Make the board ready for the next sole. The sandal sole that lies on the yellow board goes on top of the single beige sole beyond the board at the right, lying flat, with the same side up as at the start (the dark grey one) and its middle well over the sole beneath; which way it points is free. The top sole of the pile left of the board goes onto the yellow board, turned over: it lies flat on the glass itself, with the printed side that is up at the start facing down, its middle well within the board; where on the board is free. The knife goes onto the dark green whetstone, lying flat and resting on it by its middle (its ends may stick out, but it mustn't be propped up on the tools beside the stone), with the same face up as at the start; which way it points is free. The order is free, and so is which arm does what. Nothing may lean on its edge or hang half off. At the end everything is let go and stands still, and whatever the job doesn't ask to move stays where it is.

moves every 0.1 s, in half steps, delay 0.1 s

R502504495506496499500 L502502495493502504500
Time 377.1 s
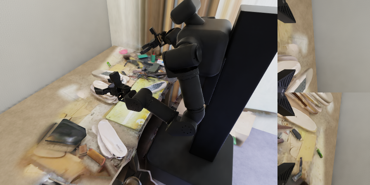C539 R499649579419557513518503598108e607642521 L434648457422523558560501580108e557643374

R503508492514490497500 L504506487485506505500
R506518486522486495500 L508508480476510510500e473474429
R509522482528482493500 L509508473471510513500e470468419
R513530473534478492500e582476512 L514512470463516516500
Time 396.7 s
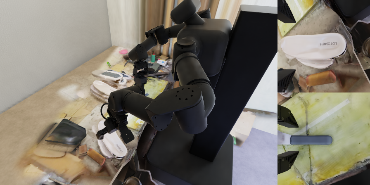C539 R496698481488599492560500420061e541601540 L459677383476591535417500444108e531577324

R503518496
R504514496
R503512496
R503512496e496496496
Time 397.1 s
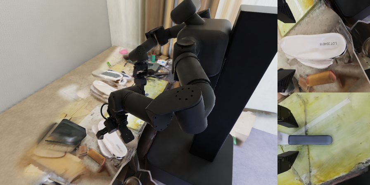C539 R496700481488599492560501420061e540602540 L459677383476591535417500444108e531577324

R503512496e496496496
R502510499
R500510500
R501510497
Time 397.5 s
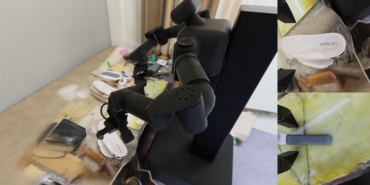C539 R496702481488599492560500420061e540601539 L459677383476591535417500444108e531577324

R500500500
hold
hold
hold
R500494500500500500484
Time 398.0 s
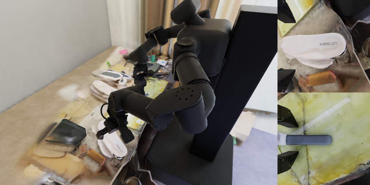C539 R496702481488599492560500420061e540601539 L459677383476591535417500444108e531577324

R500486500500500500484
R500490500500500500460
R500496500500500500460
R500500500500500500460
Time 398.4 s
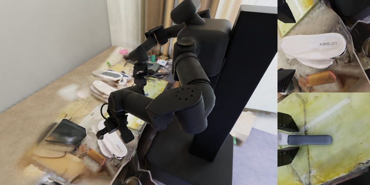C539 R496701481488599492559500420033e540601540 L459677383476591535417500444108e531577324

R502500499500500500474
R502500499500500500474
R502500499500500500474
R504486503500502500490
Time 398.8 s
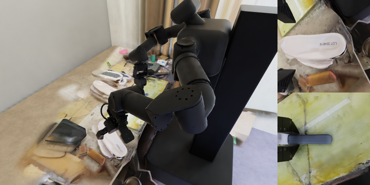C539 R496701481488599492560501420027e540600540 L459677383476591535417500444108e531577324

R505470506500506500490
R510456520498516501490
R518450531498524501490
R528456546500532500490
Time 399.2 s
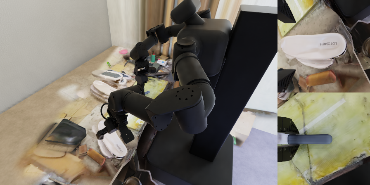C539 R499694483488599493553500415027e543599545 L459677383476591535417500444108e531577324

R534460554501540502490
R543464563500546500490
R550466564497548499490
R540476570500548500490
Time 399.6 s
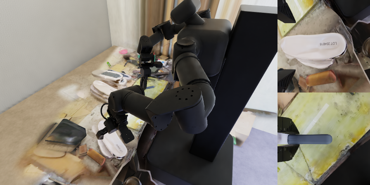C539 R507685497486599498520500402027e559598560 L459677383476591535417500444108e531577324

R534486572500548500490
R528494573500548500490
R525500577499550498490
R524502578499550498490
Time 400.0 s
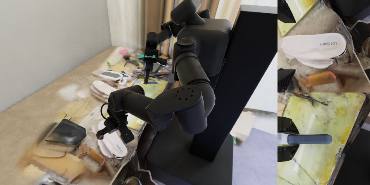C539 R512683511486599502488501401027e574596569 L459677383476591535417500444108e531577324

R525502579500550500490
R526500579500550500490
R526500579500550500490
R524500578500550500490
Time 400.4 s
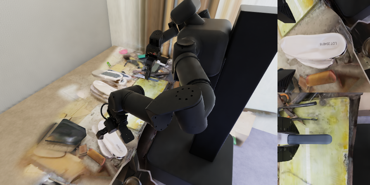C539 R516683527487599507453500412027e588594573 L459677383476591535417500444108e531577324

R523502576499548498490e559492506
R524502578499548498490e555492503
R525502579500550500490
R525502579500550500490
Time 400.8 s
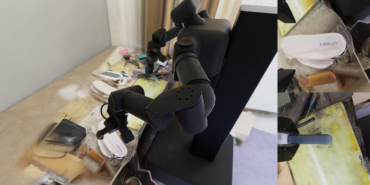C539 R520683544491599511425500434027e600591575 L459677383476591535417500444108e531577324

R524500578500550500490
R522500579502550499490
R523502580501550497490
R523502580499550498490 L498510501
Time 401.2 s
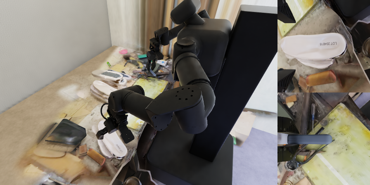C539 R525683560495599514406500466027e607587575 L459677383476591535417500444108e531577324

R522502583500550500490 L496522502
R523500580502550499490 L496538500
R523500580502550499490 L496548500
R520510575500544500490 L498562501
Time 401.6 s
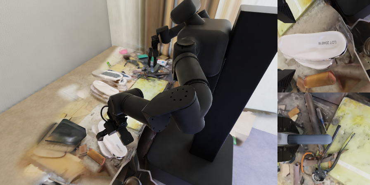C539 R530683578502599514400501507027e610585575 L458683384476591535417500444108e528578325

R520520571500540500490 L498568501
R516538550502526499490 L501562497
R508552529502512499490 L501552497
R508552512 L499538498
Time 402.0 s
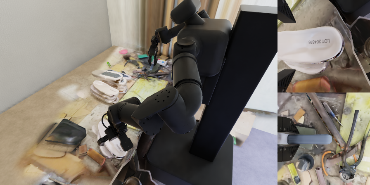C539 R532689589504599514403500526027e610586575 L458696384476591535417500444108e522580327

R506542508 L499528498
R504528503 L499518498
R504520503 L500514500
R501514502 L498508501
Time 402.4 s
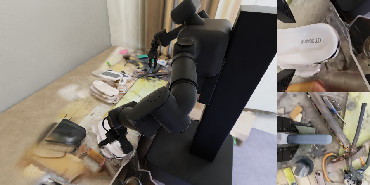C539 R533695590504599514404500527027e608589575 L458700384476591535417500444108e519581328

R501510502e503514496 L498504501
R500506500e503512496
R503506496
R501504497
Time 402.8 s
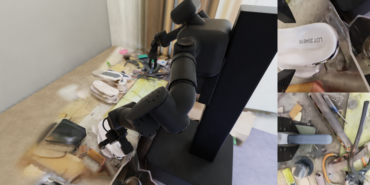C539 R533697590504599514404500526027e608591574 L458700384477591534417500444108e518581328

hold
hold
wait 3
R501500502500502500522 L500500500500502500460
R501500502500502500522 L500500500500502500460
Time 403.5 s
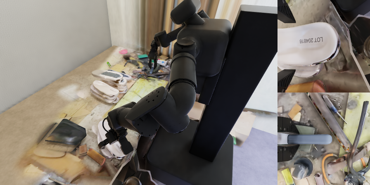C539 R533697590504599514404501527027e608591574 L458700384476591535417500444106e518581328

R500500500500500500519 L500500500500500500460
R501500497498500501508 L502500499500500500460
L503502501502500499460
L502502499502500499460
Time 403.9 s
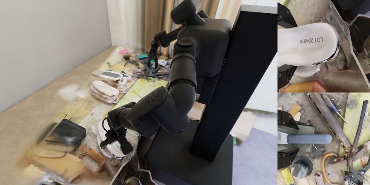C539 R533697590504599514404500527047e608591574 L457700384476591535417500444085e518581328

L502502499500500500460
hold
R499480498500500500509 L503482501
R498462496499498503509 L504462504501500497490
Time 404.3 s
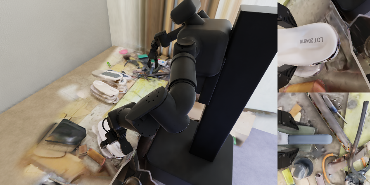C539 R533696590504599514404501527048e609590574 L458700384477591535417500444085e519581328

R489436492498496510521 L501436520506500495490
R487422487497492515517 L498422532510500493490
R474408471492484529531 L506412555517498485490
R469402457489478539523 L516408575523498475490
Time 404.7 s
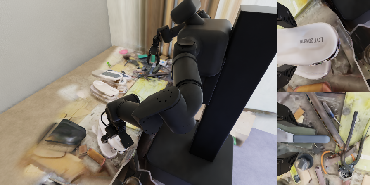C539 R530681585491599509403490521073e617580574 L463686390486590541418513444085e522580327

R468404447487474545534 L516404588528498472490
R468410438488474547524 L517404595529496469490
R465432421488474547516 L519410596528496468490
R464454406486472547506 L520414597528496468490
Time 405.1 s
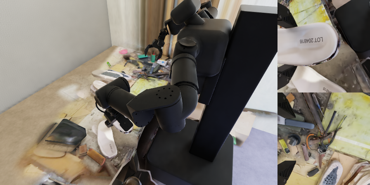C539 R521663572456590495410457505107e628568572 L470667410508580559427545448085e516580329

R465470396485472546500 L527436605528496466490
R467478396484472544500 L530456613529496465490
R465480390484472544500 L536470616528496463490
R462482394484472544500 L539476617528496463490
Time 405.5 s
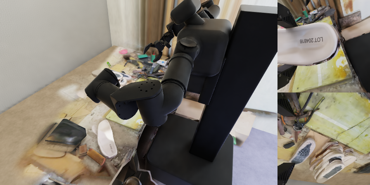C539 R513656553433571477428430495108e630566571 L477656431523563574442570458085e505579334

R461480392484472544500 L542478618528496463490
R461480392485472546500 L545478616528496461490
R460478390483472547500 L545478616529498460490
R460480390482472545500 L544480617529498460490
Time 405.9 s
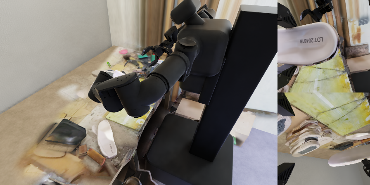C539 R503649528420536452464407492108e622578573 L487649461537532588470593479085e490580347

R464482402486476539500 L538486602523498466490
R467484413487478536500 L534488590520498469490
R472486431490482530500e460574487 L526488574517498476490
R478492444491486522500e468566485 L524492560513498482490
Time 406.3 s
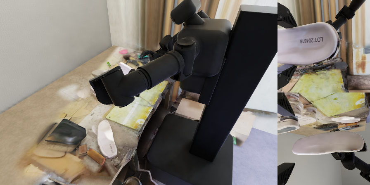C539 R496645509423510437491401496108e612592573 L495645480540508591493600495085e479584360

R484492463493492517500 L515494542510498488490
R488498472496494511500 L510496529507498492490
R494496488498496505500 L499496516504498496490
R497498495 L498498505
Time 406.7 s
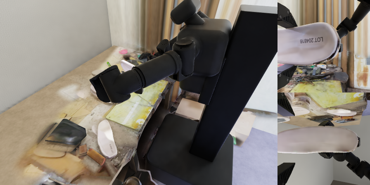C539 R494644504426501433499400500108e608599571 L498644486539500592500600500085e477586366

L495498503
L497496504
L497496504
L497496504
hold
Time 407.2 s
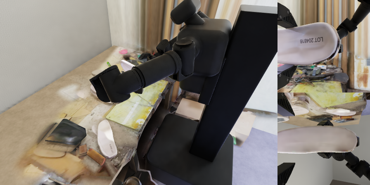C539 R494644504426500433499400500108e607600571 L497644487539500592500600500085e476587366

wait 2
R482500487
R464500473
R457496468
R461496472
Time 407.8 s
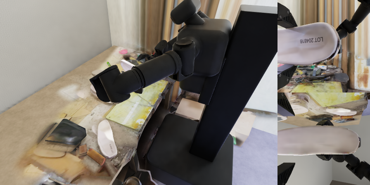C539 R489644499426501433499400500108e604603570 L497644487539500592500600500085e476587366

R468496476501500502500
R475498481
R479498486
R483500488
